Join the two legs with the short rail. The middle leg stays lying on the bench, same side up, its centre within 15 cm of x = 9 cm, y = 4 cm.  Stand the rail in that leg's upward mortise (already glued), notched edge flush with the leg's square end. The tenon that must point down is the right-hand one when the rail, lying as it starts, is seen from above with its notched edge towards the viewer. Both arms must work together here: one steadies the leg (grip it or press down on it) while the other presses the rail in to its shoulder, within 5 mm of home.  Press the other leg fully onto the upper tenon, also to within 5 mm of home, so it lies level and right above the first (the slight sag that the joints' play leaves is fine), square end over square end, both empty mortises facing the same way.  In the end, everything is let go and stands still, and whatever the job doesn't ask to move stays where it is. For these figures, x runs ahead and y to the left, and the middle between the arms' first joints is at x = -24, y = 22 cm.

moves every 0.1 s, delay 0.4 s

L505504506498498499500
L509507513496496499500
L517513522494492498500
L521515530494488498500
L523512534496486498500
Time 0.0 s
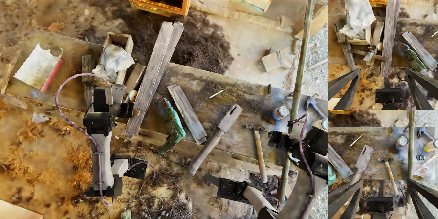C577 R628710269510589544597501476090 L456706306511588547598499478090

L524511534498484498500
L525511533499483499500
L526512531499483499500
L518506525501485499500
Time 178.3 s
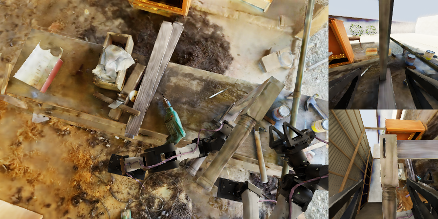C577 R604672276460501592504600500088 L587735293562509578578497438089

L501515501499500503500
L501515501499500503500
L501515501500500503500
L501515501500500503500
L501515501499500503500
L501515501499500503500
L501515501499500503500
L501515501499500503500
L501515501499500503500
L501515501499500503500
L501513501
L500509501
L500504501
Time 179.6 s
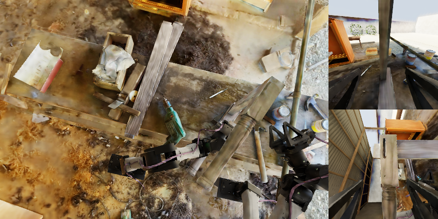C577 R604672276460501592504600500088 L587735293562510578578498438089

hold
hold
hold
hold
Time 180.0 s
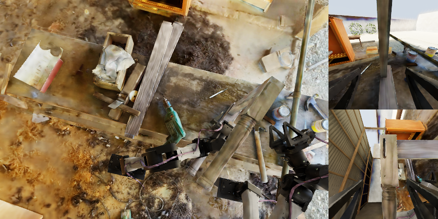C577 R604672276460501592504600500088 L587739293562512578578500438089

hold
hold
hold
hold
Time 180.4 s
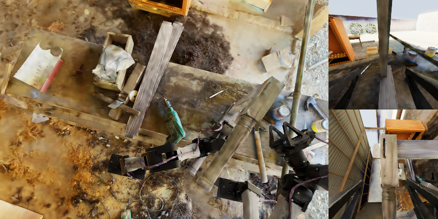C577 R604672276460501592504600500088 L587739293562512578578500438089

hold
hold
hold
hold
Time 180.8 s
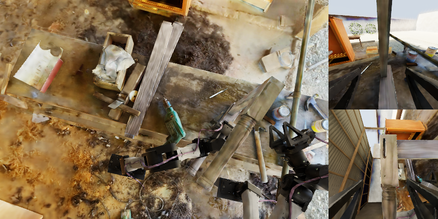C577 R604672276460501592504600500088 L587739293562512578578500438089

hold
hold
hold
hold
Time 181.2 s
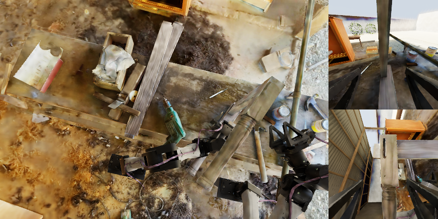C577 R604672276460501592504600500088 L587739293562512578578500438089

done
